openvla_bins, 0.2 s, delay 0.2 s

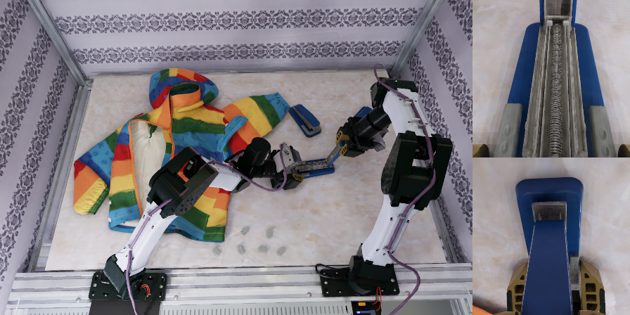R 306 -27 983, -43 50 75, 14 86 -49, 25. L 192 38 1059, 91 3 40, 19 85 -50, 59. Camera 953, -1 -49 -87

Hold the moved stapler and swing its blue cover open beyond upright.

136 132 136 126 130 125 55 128 128 128 128 128 128 119
